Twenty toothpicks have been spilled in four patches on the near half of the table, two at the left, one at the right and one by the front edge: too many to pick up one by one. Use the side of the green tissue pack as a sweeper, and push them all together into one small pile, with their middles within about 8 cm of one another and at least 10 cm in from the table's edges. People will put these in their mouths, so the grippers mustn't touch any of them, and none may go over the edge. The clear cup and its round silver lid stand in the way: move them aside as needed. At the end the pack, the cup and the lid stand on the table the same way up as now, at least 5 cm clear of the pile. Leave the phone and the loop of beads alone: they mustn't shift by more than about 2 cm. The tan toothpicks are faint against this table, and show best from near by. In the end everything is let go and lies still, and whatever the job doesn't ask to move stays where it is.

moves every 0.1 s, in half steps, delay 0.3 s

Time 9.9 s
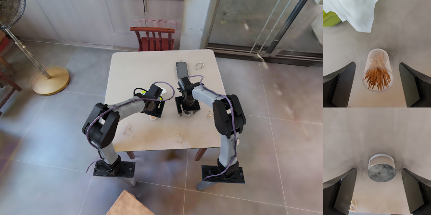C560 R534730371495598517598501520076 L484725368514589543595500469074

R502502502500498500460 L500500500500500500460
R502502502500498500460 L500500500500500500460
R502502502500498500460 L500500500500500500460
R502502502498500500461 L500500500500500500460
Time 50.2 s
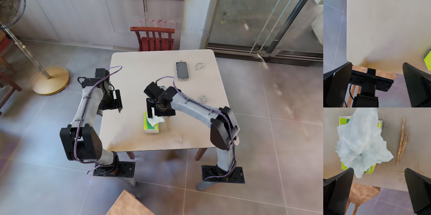C560 R491705354483593534598511517087 L429697355490597522597505523086

R473516510 L489474547518506493500
R477514510504504498500 L493476549518506495500
R479514509 L495478548516506495500
R479516509 L493478549518506495500
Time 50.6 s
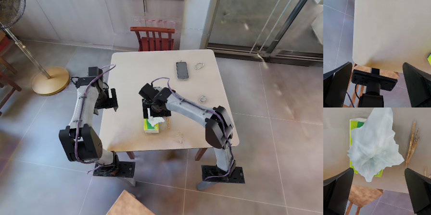C560 R486706354483592534598512516087 L425694355491597523597504522086

R479518509502502496500 L491476551518504495500
R481516511 L493478549518504495500
R487514511 L499478550518504495500
R495512508 L505480550518504495500
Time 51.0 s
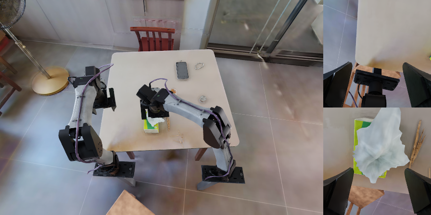C560 R484707353483592535598511517087 L423694355491597523597504522086

R497512508 L505480548518504493500
R497512508 L505480550518504495500
R497512508 L505480548518504495500
R497512508 L505482550518504495500
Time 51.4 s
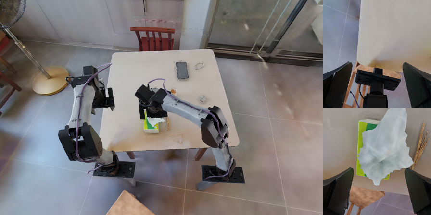C560 R483707354483592535598512517087 L422694355491597523598504522086

R497512508 L505482550518504495500
R498510506 L505482550518504495500
R500506504 L505480548518504495500
L505480548518504495500
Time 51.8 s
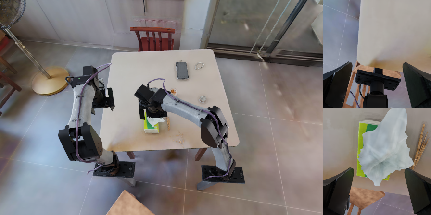C560 R482708354483592535598511517087 L422694355491597523598504521086

L505484542516502495500
L504488536514502497500
L502488536514502497500
L502488536514502497500
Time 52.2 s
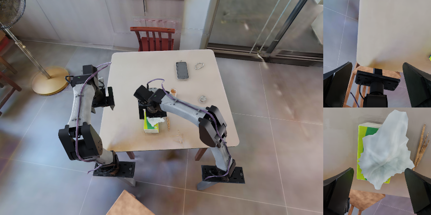C560 R482709355484592536598510516087 L423693356493597524598502521086

L502488536514502497500
L502488536514502497500
L502488536514502497500
L502488534512500497500
L500492526510500499500
L501496516506500500500
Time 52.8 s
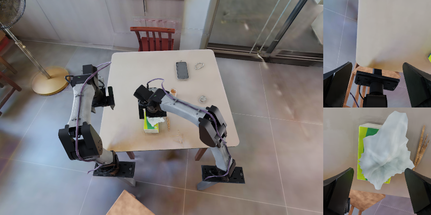C560 R482709355485592536598510516087 L423692358494597525598501520086

L501498510
L501498508
L501498508
L501498508
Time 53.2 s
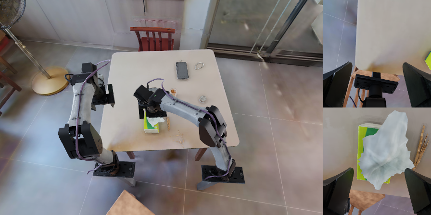C560 R482709355485592536598510516087 L423692360494596528598500520086

L501498508
R496502494 L501498508
R491504491500498500500 L500498506
R487510487498496500500
R485514485498494498500
R489522489496496496500
R494528494496498494500
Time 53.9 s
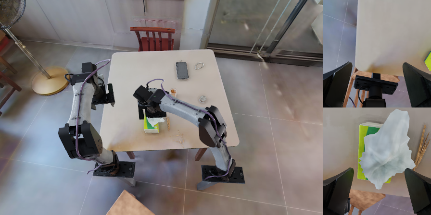C560 R481709354484592536598510517087 L423691361494596529598500520086

R500540496493500492500
R504544498493500490500
R506540498493500492500
R506534500494506494500
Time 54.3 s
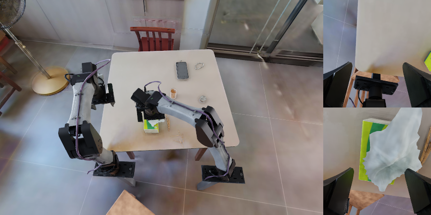C560 R480713353487593534598508518087 L423691361494595529598500520086

R506526504496512494500
R506524506496514494500
R507522508496516494500
R509520507496514496500
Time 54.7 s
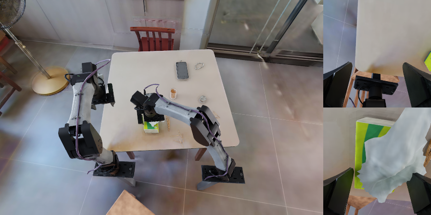C560 R480719352491595531599504516087 L423691361494595529598500520086

R511516507496516496500
R511516509496518496500
R511516511496518496500
R511512509498514496500
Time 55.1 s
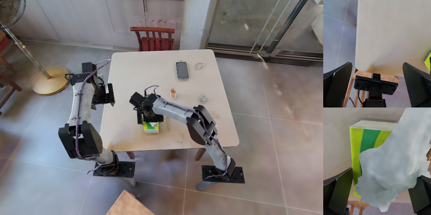C560 R480722353495595530599502510087 L423691361494595529598500520086

R510510505498510498500
R512504505498506498500
R512502505
R512502505
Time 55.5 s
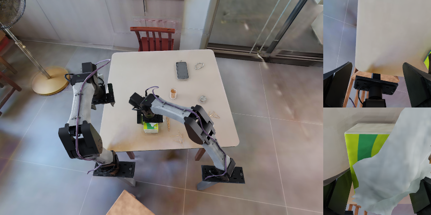C560 R480724353497596529600501504087 L423691361494595529598500520086

R512502505
R512502505
R512502505
R512502505
R510502505
R506502502
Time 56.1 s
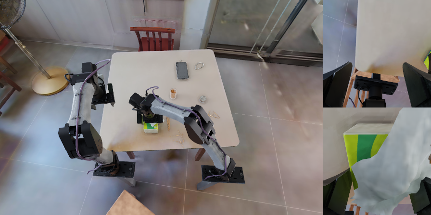C560 R480724354498596529600501504087 L423691361494595529598500520086

hold
hold
hold
hold
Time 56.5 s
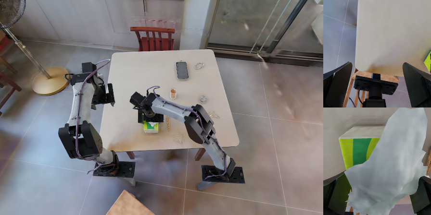C560 R481724354498596529600501503087 L423691361494595529598500520086

hold
R502502498500500500460
R502502498500500500460
R502502498500500500460
R502502498500500500460
R502502498500500500460
R502502498500500500460
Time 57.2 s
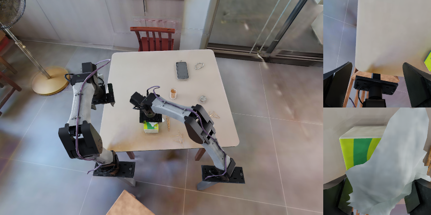C560 R481724354498596529600501502069 L423691361494595529598500520086

R502490498
R502476498
R504448500
R508418499
R524412504
R545420507
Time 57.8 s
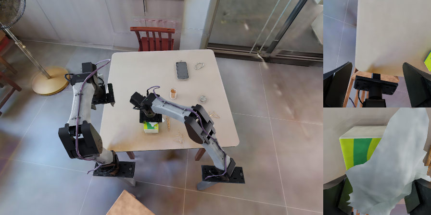C560 R481724354499596528600500502069 L423691361494595529598500520086

R574440505
R589442506
R591442506504496506490
R577446511507494510490
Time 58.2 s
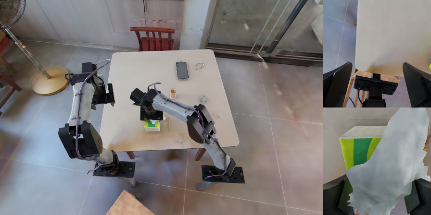C560 R486718355502596527600498500069 L423691361494595529598500520086

R567452516509494513490
R563458518509492513490
R563460518509492515490
R563460518509490515490
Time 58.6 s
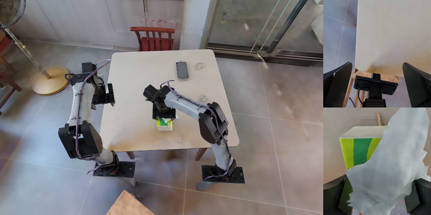C560 R504715355507597524600493498069 L423691361494595529598500520086

R563460518509490515490
R561462518511490515490
R561466518511490515490
R561468518511490515490
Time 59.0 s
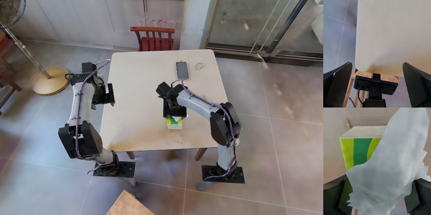C560 R518714357508597523600493497069 L423691361494595529598500520086

R561470520511490513490
R561470520511490513490
R563472520513488513490
R563472520513488513490
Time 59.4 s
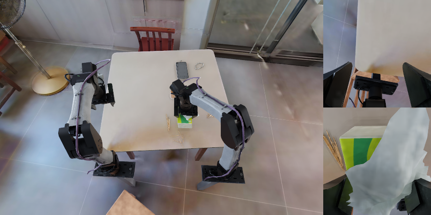C560 R532713358507597523600494495069 L423691361494595529598500520086

R563472520513488511490
R564472524513488511490
R564474522513486511490
R566474522513486511490
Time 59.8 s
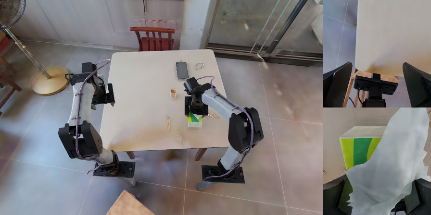C560 R546713359506597522600495494069 L423691361494595529598500520086

R566474522515486511490
R566474524517486509490
R566474524517486509490
R566474526517486509490
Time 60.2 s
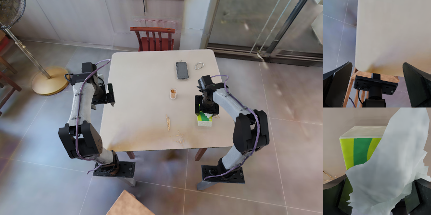C560 R560713360505598521600496493069 L423691361494595529598500520086

R566476528516486507490
R568478528516486507490
R568482528516486507490
R568486530516486505490
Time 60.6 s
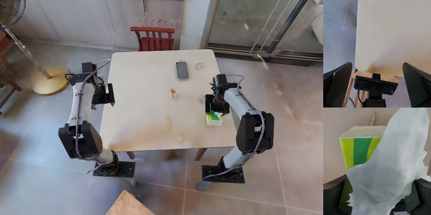C560 R573713361505598521600497492069 L423691361494595529598500520086

R568492534516486505490
R568496536516484505490
R567502540514486505490
R563506542514486503490
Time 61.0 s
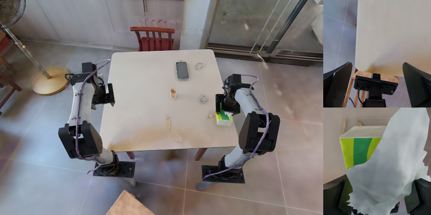C560 R587713361504598522600498492069 L423691361494595529598500520086

R539496544516486503490
R523502547520486503490
R511508547520486503490
R509510544520488503490
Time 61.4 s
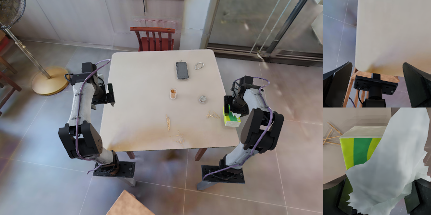C560 R598717361503598519600499492069 L423691361494595529598500520086

R504520536516490503490
R500522528512492503490
R498522526512492503490
R496520526512492503490
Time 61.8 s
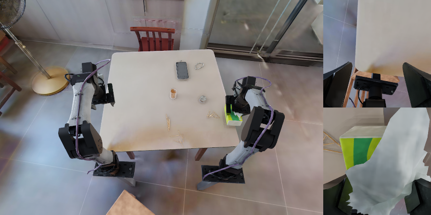C560 R600719363502597523600499495069 L423691361494595529598500520086

R496516524512492503490
R496510526512494503490
R496510526512494503490
R496514524512494503490
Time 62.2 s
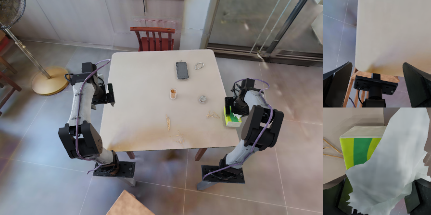C560 R600723363502597523600499495069 L423691361494595529598500520086

R495516522510494503490
R495512520510494503490
R495510520510494503490
R495508520508494503490
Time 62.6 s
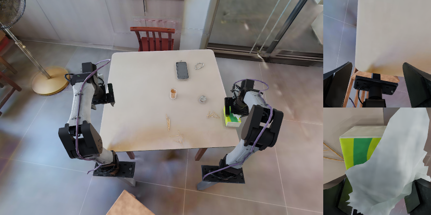C560 R600724364503597524600498495069 L423691361494595529598500520086

R495508520508494503490
R495508520508494503490
R495506520508494503490
R495508518508494503490
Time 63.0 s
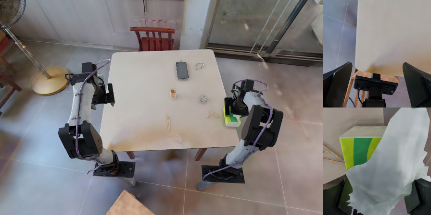C560 R600725364502597525600499495069 L423691361494595529598500520086

R495508518508494503490
R495508518508494503490
R495508518508494503490
R495508516508494503490
R497506514506494504490
R497506514506494504490
R497506514506494504490
R495506514506496504490
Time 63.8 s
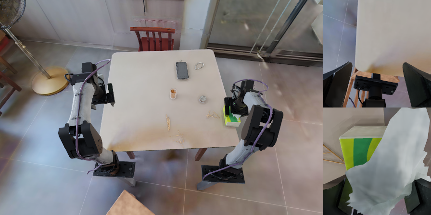C560 R600725365502597526600499496069 L423691361494595529598500520086

R495506512504496504490
R495506512504496504490
R495506512504496504490
R495504512504496504490
R497504512504496504490
R497504512504496502490
R497504512504496502490
R497504512504496502490
R497504512504496502490
R497504512504496502490
R487504513504494502490
R479504511504494502490
R457504511504492502490
R435506510502488502490
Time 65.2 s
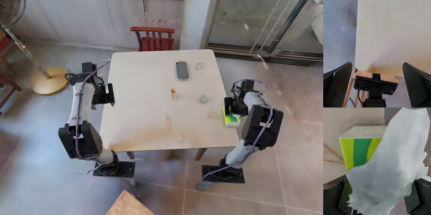C560 R600725365501596527600500496069 L423691361494595529598500520086

R412506506502486502490
R396506501500488506490
R385508496499490510490
R385510488497494510490
